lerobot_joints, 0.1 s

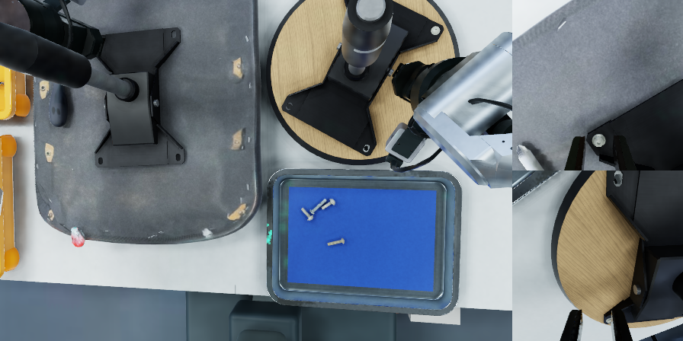R joints -89 -79 101 -94 95 -41 -17, 386 -330 124, 14 3 -99, 49 87 9, 24. L joints -67 32 -14 -41 44 74 112, 504 256 81, 16 -14 -98, -49 -87 4, 24. Camera 303 -200 866, -6 18 -98, 0 -98 -18
{"right_j1.pos": -89.2, "right_j2.pos": -78.5, "right_j3.pos": 100.6, "right_j4.pos": -93.8, "right_j5.pos": 94.8, "right_j6.pos": -40.7, "right_j7.pos": -17.4, "right_grip.pos": 43, "left_j1.pos": -67.1, "left_j2.pos": 32.2, "left_j3.pos": -14.0, "left_j4.pos": -41.0, "left_j5.pos": 43.6, "left_j6.pos": 73.6, "left_j7.pos": 112.1, "left_grip.pos": 44}

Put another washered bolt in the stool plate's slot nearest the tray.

{"right_j1.pos": -84.8, "right_j2.pos": -76.7, "right_j3.pos": 99.8, "right_j4.pos": -99.9, "right_j5.pos": 94.7, "right_j6.pos": -40.0, "right_j7.pos": -5.8, "right_grip.pos": 43, "left_j1.pos": -67.1, "left_j2.pos": 32.2, "left_j3.pos": -14.0, "left_j4.pos": -41.0, "left_j5.pos": 43.6, "left_j6.pos": 73.6, "left_j7.pos": 112.1, "left_grip.pos": 43}
